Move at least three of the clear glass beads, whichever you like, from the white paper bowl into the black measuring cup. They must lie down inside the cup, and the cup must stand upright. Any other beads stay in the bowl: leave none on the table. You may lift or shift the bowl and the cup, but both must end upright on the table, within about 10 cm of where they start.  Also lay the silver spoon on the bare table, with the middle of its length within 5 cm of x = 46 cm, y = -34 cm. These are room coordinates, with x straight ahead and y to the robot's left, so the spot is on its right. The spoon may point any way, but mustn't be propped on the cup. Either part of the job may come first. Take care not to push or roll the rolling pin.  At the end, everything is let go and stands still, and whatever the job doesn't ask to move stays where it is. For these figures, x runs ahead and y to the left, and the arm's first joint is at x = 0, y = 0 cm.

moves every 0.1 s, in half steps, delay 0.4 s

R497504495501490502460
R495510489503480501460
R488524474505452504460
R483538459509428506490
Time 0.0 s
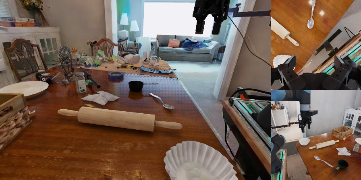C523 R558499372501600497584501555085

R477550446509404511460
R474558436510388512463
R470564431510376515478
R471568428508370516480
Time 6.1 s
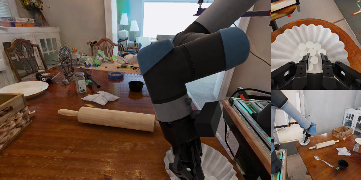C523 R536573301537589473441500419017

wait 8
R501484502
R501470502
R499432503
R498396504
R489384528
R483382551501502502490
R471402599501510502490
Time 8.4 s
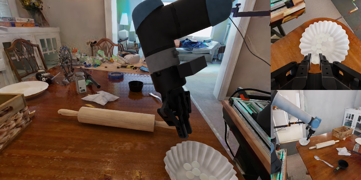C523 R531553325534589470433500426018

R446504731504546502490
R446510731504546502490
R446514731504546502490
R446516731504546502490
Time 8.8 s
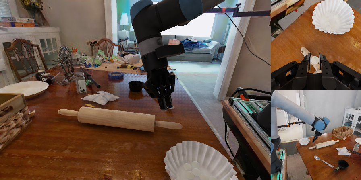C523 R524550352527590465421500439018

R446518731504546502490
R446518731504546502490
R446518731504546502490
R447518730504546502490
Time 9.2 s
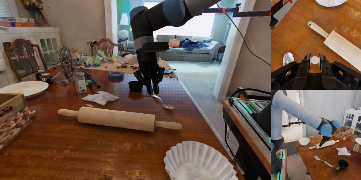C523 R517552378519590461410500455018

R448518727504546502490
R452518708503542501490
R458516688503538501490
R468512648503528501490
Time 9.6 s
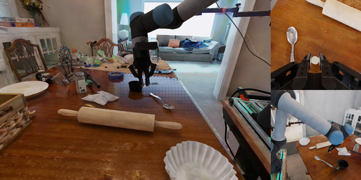C523 R511554402512591460404500471018

R478508614502522499490
R486504575502514499490
R492500548500508500490
R497498528
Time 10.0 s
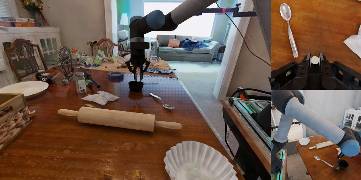C523 R504557429504591460401500490018

R498496515
R499496510
R501496509
R500496507
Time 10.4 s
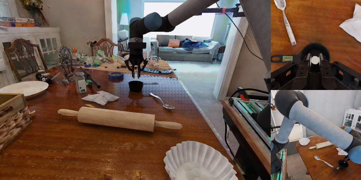C523 R503558437502592460400500495018

R500498504
hold
hold
hold
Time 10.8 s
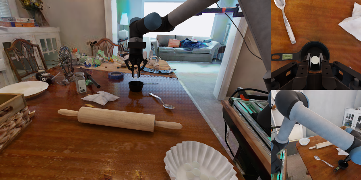C523 R502558438502592460400500495018

R501514490
R502526480
R503550472
R504572462
R504570465
R502564470
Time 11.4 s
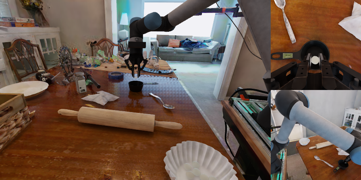C523 R503558438501592460400500496018

R500548478
R501534483
R500522488
R500514488
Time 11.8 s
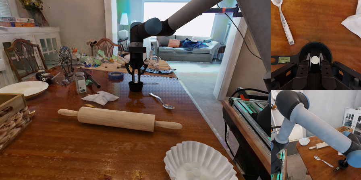C523 R503565435501592460400500496018

R499510491
R499506491
R499506491
R500504493
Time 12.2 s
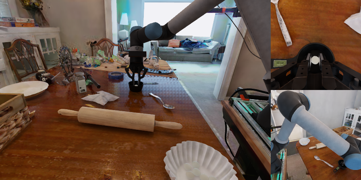C523 R503568434501592460400500496018

R498504494
R501502497
hold
hold
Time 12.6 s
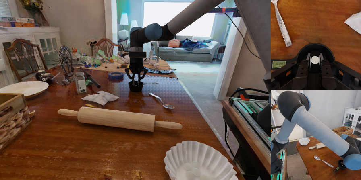C523 R503569434501592460400500496018

hold
hold
R499498503500502500514
R499498503500502500507
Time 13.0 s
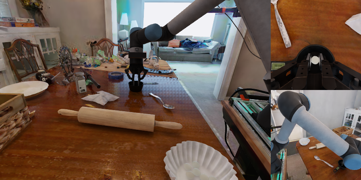C523 R503570433502592460400500495018

R499482503500500500507
R499468503500500500507
R502430496500500500506
R502396492
R514394458503504501500
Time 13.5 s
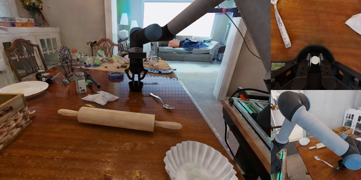C523 R503570433502592460400500496018

R523400424503506501500
R538424374506516501500
R551446330506524501500
R562462299506534501500
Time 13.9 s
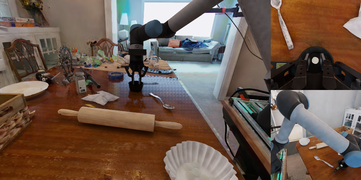C523 R504562432502591459400500496025

R567472282507540500500
R573478271507544500500
R574480266507546500500
R576482265507548500500
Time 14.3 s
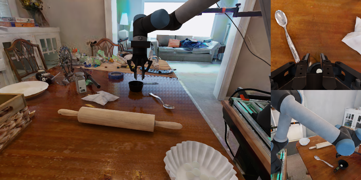C523 R507554419500592461400500502025

R576482265507548500500
R576484265507548500500
R576484265506548498500
R576496265506548498500
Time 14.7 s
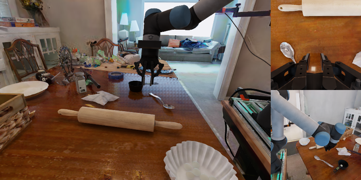C523 R516552393493593464402501519025

R576506265506548498500
R576524269506548498500
R575536272506548498500
R570542290506546498500
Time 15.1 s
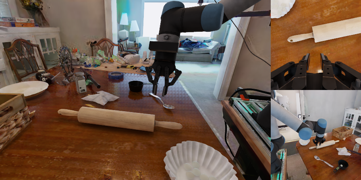C523 R524550364487594469408500539025

R564542310506542498500
R552534351503532498500
R540526387502524499500
R527518426502516499500
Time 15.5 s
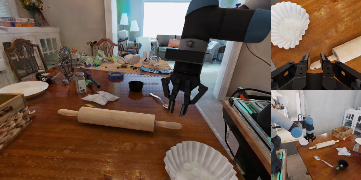C523 R533553336483595474418500557025

R515510457500510500500
R509506477
R505502490
R502502496
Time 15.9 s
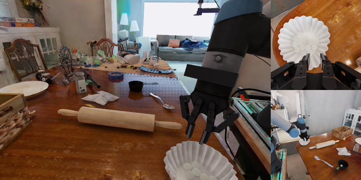C523 R540557315480596479428500569025

hold
hold
hold
hold
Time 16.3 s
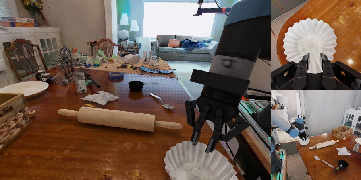C523 R541558313479596479429500571025

R494508494
R487516487
R474540474
R461562465
R461570465
R464572469
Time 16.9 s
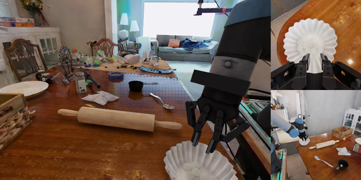C523 R541559312479596479429500571025

R472560478
R478548483
R484534489
R488524493
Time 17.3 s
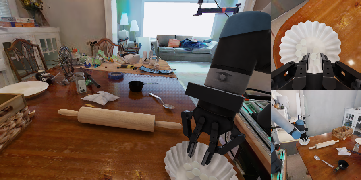C523 R538565309480596479429500571025

R490514495
R492508498
R492504498
R493502500
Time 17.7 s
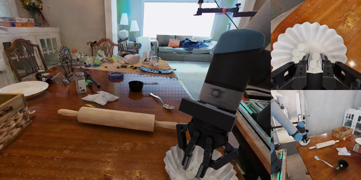C523 R535572306480596479429500571025

R494500499
R494498499
R494498499
R496498500
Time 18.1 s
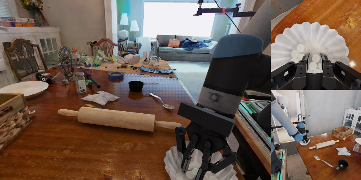C523 R535573306480596479429500571025

hold
hold
hold
hold
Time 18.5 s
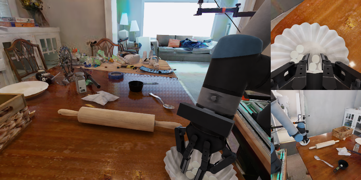C523 R534573306479596479429500571025

R501500502500500500475
R501502502500500500475
R501502502500500500475
hold
R503502501500500500484
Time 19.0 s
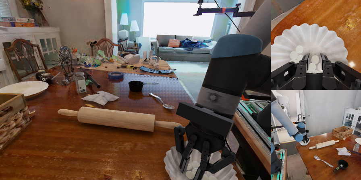C523 R534573306479596479429500571025

R503502501502500499483
R502502499502500499483
hold
hold
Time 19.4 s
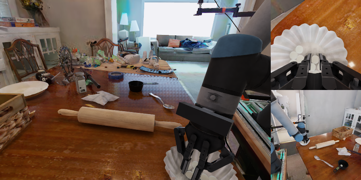C523 R534573306479596479429500571017

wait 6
R502486499
R502472499
R501432502
R499394503
R492384531
R485382559
R473402610502500499490
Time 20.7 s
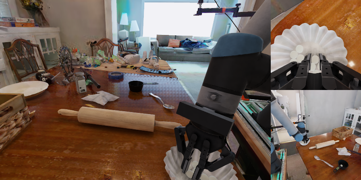C523 R534571306480596480429500571017

R463422654503500498490
R455438687506502494490
R450446709509502492490
R449460722511502491490
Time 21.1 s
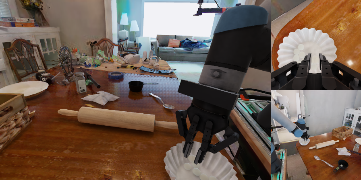C523 R533559311480596480429500571017

R448468727511502491490
R448484732511502491490
R448498735510502489490
R448510735511504488490
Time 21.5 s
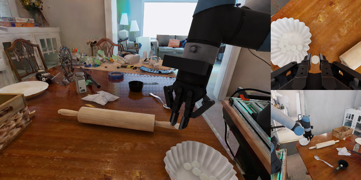C523 R528552333483597483430500571017

R448516735511504488490
R448520735511504488490
R449522736511502488490
R449522736511502488490
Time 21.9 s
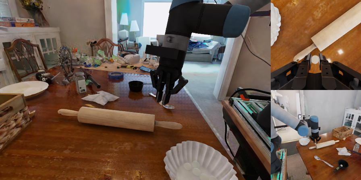C523 R522551361487598487430500572017

R449522736511502488490
R448522735511502488490
R448524735511504488490
R452522715510504489490
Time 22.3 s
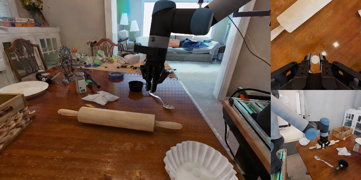C523 R516553385491599492431500573017

R456520696508502490490
R467516654507502493490
R475512618506502494490
R484506576
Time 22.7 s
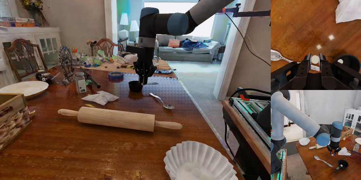C523 R510556413496600496432500573017

R488502545
R494500525
R496498512
R497498507
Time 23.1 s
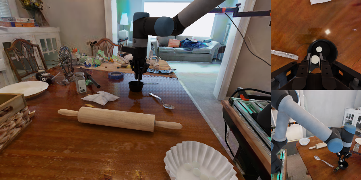C523 R505558433499600499433500574017

R498498504
hold
hold
R498514501
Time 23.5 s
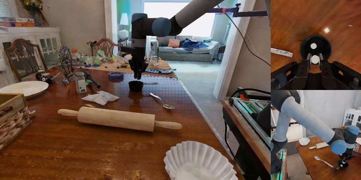C523 R505559437500600500433500574017

R500528500
R500552500
R499570498
R501570497
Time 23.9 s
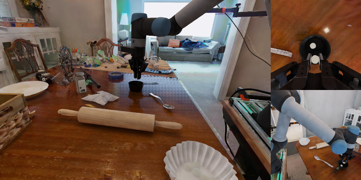C523 R504559438500600500433500574017

R501562497
R502546496
R502532496
R502522496
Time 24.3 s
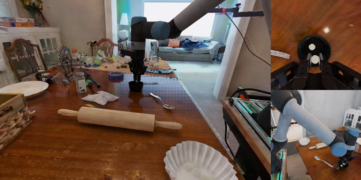C523 R504564438500600500433500574017

R502514496
R502510496
R502506496
R502504496
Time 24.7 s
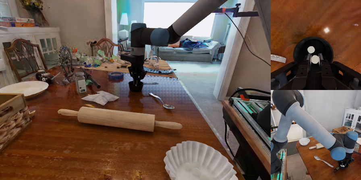C523 R504569438500600500433500574017

R502504496
R502502496
hold
hold
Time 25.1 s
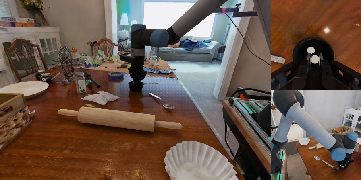C523 R504570438500600500433500574017

hold
hold
hold
R498498501501498502514
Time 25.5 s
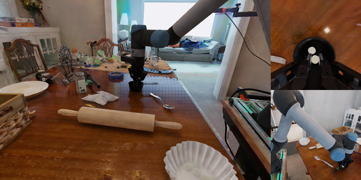C523 R504571438500600500433500574017

R498496501500498500508
R498482501500500500508
R498468501500500500508
R500430496500500500507
R501398490
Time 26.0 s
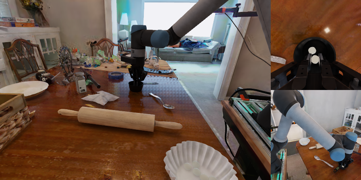C523 R504571438500600500433500574017

R510396456499494503500
R518402424498490504500
R531426374495476508500
R544448330491464508500
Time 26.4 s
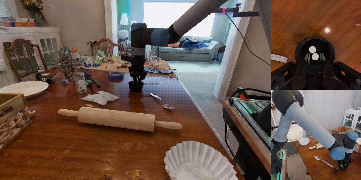C523 R505568437501600500433500574025

R553464300488452510500
R557474281486442511500
R561480272483434511500
R563482268481430512500
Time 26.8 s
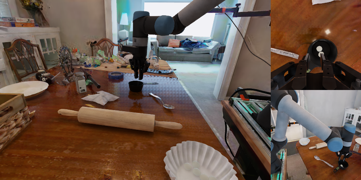C523 R507555427499600499429500570025

R564484265480428510500
R564484265479428508500
R564484265478428507500
R564484265477428505500
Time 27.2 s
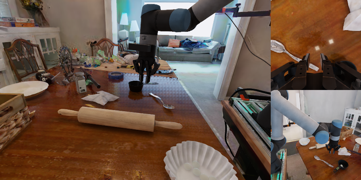C523 R513553404496600493416500554025

R564490265476428503500
R564498265476428503500
R565518267477428501500
R565534271477430498500
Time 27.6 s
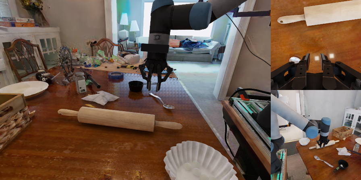C523 R520551376496598483403500526025

R559544292479434497500
R554548309481440496500
R545542351485452495500
R534534386488464496500
